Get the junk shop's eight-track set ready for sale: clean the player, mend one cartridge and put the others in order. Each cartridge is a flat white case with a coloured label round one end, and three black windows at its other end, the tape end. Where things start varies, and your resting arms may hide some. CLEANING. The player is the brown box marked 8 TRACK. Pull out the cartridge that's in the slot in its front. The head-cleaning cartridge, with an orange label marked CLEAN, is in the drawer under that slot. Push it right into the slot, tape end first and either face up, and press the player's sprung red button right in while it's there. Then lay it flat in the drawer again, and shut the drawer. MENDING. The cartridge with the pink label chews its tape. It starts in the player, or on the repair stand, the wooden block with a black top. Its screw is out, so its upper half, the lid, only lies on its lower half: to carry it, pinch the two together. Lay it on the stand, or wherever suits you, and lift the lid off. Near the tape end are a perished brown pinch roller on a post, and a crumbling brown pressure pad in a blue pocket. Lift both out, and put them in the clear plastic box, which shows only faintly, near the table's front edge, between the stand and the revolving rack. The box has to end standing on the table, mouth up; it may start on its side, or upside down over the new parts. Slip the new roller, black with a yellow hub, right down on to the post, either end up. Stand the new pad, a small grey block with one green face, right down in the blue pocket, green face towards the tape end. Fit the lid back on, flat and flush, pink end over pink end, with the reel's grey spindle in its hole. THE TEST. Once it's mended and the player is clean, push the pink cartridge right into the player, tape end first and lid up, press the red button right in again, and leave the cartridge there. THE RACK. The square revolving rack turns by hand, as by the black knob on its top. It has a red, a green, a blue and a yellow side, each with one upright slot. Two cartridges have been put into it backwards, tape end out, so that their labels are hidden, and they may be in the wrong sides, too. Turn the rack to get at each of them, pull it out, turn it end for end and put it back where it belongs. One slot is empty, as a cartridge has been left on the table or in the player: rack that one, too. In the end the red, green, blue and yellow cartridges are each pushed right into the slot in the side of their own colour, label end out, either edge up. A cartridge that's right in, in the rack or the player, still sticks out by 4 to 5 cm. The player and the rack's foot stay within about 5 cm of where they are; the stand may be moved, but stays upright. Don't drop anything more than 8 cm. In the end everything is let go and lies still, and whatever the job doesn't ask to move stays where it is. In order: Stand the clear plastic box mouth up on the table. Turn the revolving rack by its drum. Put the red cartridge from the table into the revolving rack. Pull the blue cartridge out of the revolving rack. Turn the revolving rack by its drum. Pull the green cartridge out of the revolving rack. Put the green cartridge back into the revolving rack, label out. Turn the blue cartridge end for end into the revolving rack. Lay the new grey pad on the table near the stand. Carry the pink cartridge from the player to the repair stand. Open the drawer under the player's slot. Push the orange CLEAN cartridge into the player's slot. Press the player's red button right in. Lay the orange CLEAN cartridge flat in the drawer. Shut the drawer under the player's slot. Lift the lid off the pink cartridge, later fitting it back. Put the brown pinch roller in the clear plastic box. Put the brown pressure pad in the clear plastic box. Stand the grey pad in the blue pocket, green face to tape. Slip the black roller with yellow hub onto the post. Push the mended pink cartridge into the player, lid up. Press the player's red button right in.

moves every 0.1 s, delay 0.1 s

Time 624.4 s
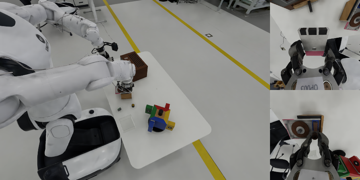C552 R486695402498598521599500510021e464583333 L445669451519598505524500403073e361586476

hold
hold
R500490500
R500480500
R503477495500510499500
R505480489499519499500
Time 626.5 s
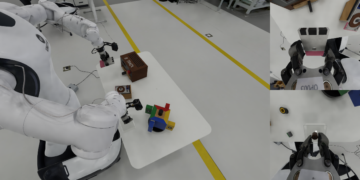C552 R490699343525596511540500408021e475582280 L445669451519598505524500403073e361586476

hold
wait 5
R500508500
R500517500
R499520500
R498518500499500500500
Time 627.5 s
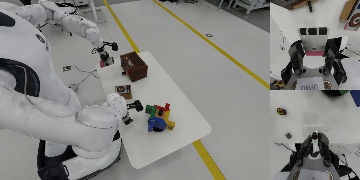C552 R491703343525596511539501408021e474584281 L445669451519598505524500403073e361586476

R498515500
R497511501
R498509501e501501510
R499508501e501500510
R500507501
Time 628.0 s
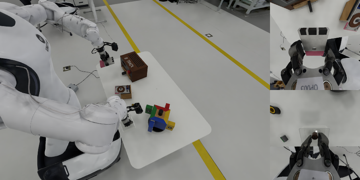C552 R490709342525596510539500408021e474588284 L445669451519598505524500403073e361586476

R500507502
R498508501
R499505500500500500514
R499502500500500500512
R499501500500500500507
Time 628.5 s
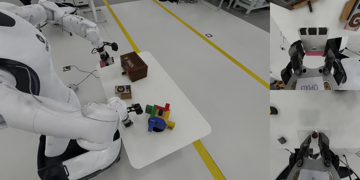C552 R491712343525596510539500408028e474589286 L445669451519598505524500403073e361586476

hold
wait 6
R500486500
R500472500
R501467517500490500500
R501469534499480501500
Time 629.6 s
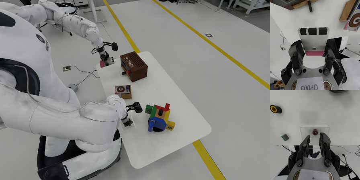C552 R489706343524596511541500409032e475585287 L445669451519598505524500403073e361586476

R500472550499474501500
R501476557499471501500
R500478559500470500500
R500478558500471499500
R500478558501472499500
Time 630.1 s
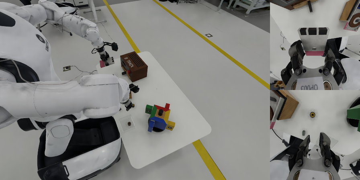C552 R488694369513597519579502438032e476574304 L445669451519598505524500403073e361586476

R500478558502471498500
R499480557502470498495
R499482557503469498495
R500488554504470497495
R498493549504471496500
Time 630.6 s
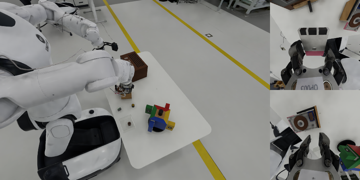C552 R486684397501596528599502489027e471571323 L445669451519598505524500403073e361586476

R497506535502483497500
R499515525501495499500
R498513511
R498506503
hold
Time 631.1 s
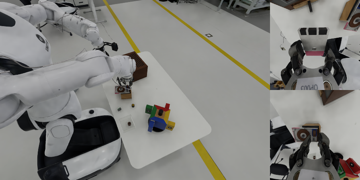C552 R486687411497595531600500510026e464579333 L445669451519598505524500403073e361586476

hold
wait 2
R499506499
R499511499500502500500
R498513500
R498509500
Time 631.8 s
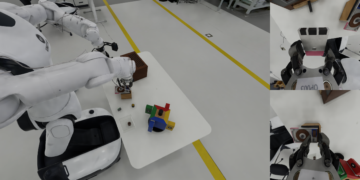C552 R486690411498595530600500508026e464581334 L445669451519598505524500403073e361586476

R498507500
R500506501
R500507501
R499508501500501500500
R499508501
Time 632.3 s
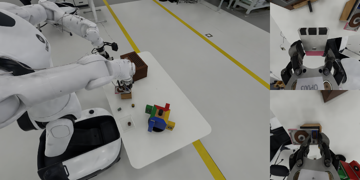C552 R485693411498595530600500508026e463584334 L445669451519598505524500403073e361586476

R499505501
R499502500500500500495e502504496
R500500500501500500495e502503495
R500500500501501501492
R501500499500501500492
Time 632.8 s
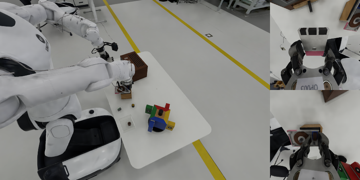C552 R485695411498595531600500508020e462586334 L445669451519598505524500403073e361586476

R500500500500501500492
R500500500500500500493
R500499500500500500494
R500499500500500500495
R500500500500500500495
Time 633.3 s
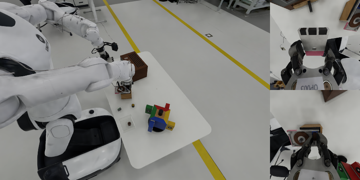C552 R485695411498595531600500507012e462587334 L445669451519598505524500403073e361586476

R501500500500500500495
R501500500500500500506
hold
hold
hold
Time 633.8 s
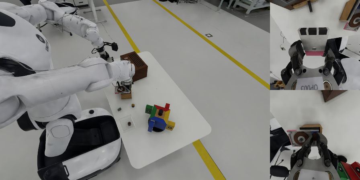C552 R485695411498595531600500507012e463586334 L445669451519598505524500403073e361586476

R500491500
R500482500
R502477492
R502477483
R503484466497509502500
R503490454494518505500
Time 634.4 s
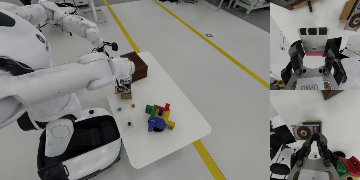C552 R485687406498596529600500505012e467578328 L445669451519598505524500403073e361586476

R501496446492522507500
R501498446491524507500
R501501446491524506500
R501502447492523504500
R500505446491523504500
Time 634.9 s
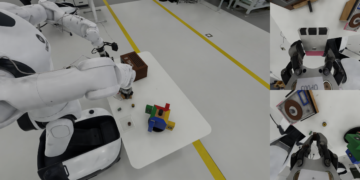C552 R485687379498599516593508464012e474571313 L445669451519598505524500403073e361586476

R499506445491523504500
R499509446491524503500
R500511447490525502500
R499516450492520501500
R498520453495515501500
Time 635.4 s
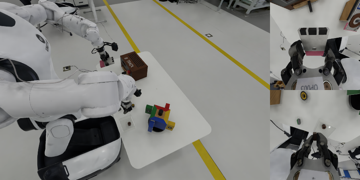C552 R485691352497600500569502428012e477571300 L445669451519598505524500403073e361586476

R498521466497509501500
R498521479499503500500
R499512491
R499504495
hold
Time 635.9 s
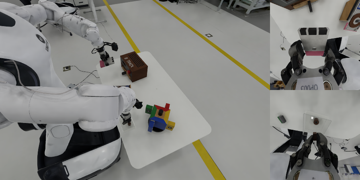C552 R485699340496600497561500421012e477575294 L445669451519598505524500403073e361586476

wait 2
R501508500
R501514500
R499515500
R498510500
R499508501
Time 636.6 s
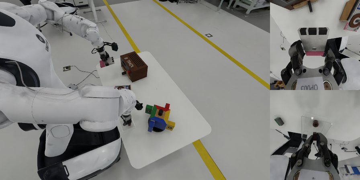C552 R485703340496600497561500421012e476578295 L445669451519598505524500403073e361586476

R500508501
R499509500
R499509500
R499508500
R499507501
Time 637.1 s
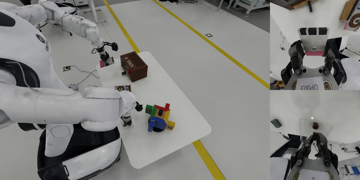C552 R485707340496600497561500421012e476581296 L445669451519598505524500403073e361586476

R499505501499499500514
R499502501500499500512
R499501500500500501508
hold
hold
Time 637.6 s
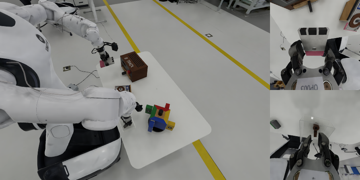C552 R485709340496600497562500421023e476582297 L445669451519598505524500403073e361586476

hold
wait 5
R500489501
R500478501
R496473515
R490474529500500500500
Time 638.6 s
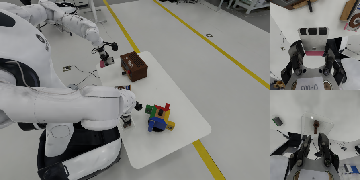C552 R484704340495600496561500421023e476579297 L445669451519598505524500403073e361586476

R484479537
R485484536500498500500
R486488531
R487493532500499501500
R486497533
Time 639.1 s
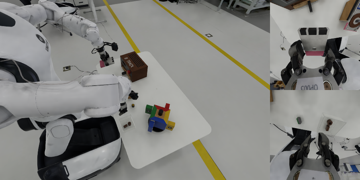C552 R477695356494600495562500421023e476576305 L445669451519598505524500403073e361586476

R486499531499499501500
R488507524499499501505
R492513519500500500505
R492515514
R494512512499500501500
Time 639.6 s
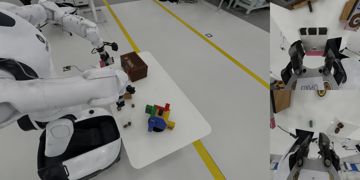C552 R472698368493600494562500421027e473580315 L445669451519598505524500403073e361586476

R495509509
R497508506
R498508503
R499508501
R499508501
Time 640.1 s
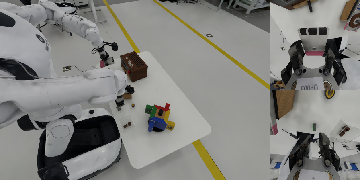C552 R471703371492599493562500421028e471585319 L445669451519598505524500403073e361586476

R500508501
R500507501
R500504501
hold
hold
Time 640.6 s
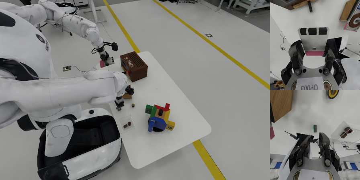C552 R470705371492599493561500421028e470587320 L445669451519598505524500403073e361586476

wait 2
R500508499
R500513499
R498515497
R499510499
R499508499
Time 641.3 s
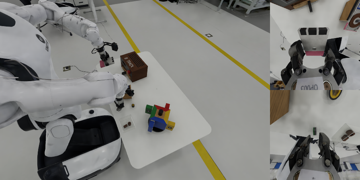C552 R470710371492599493562500421028e469590321 L445669451519598505524500403073e361586476

R500507500
R500508500
R500508500
R499508499
R499506499
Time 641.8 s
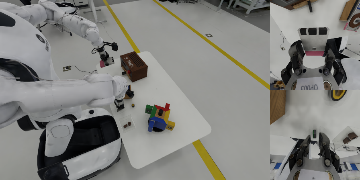C552 R470713371492599493562500421028e467593322 L445669451519598505524500403073e361586476

R499504499500499500495
R498504498499499501495
R497503497499500501490
R496503496499500501490
R496503495499500501490
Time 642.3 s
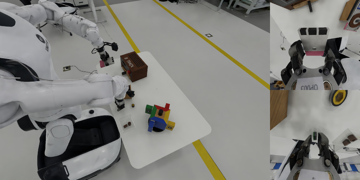C552 R471714372493600494562500422018e467594323 L445669451519598505524500403073e361586476

R496503495499500501492
R496503495499500501494
R496503495499500501495
R496503495499500501495
R496503495499500501495
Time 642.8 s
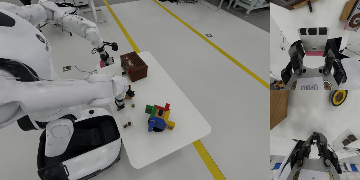C552 R471714372493600494562500422011e467594323 L445669451519598505524500403073e361586476

R496503495499500501505
R496503495
R496503495
R496503495
R496503495
R496503495
R496503495
R496503495
R497490494499502501500
R499478492499503500500
